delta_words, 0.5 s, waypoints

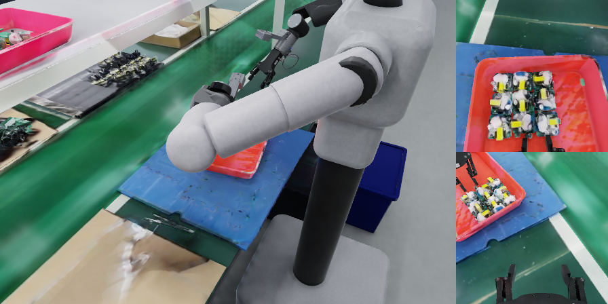R 113 618 1173, -59 72 -37, -54 -1 84, 69. L 17 681 889, 15 87 48, 95 0 -31, 28. Camera 715, 0 64 77, 100 0 0

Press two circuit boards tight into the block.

R right 0 tipaway 0 open 1 L left 8 up 61 near 23 ccw 1 open 40
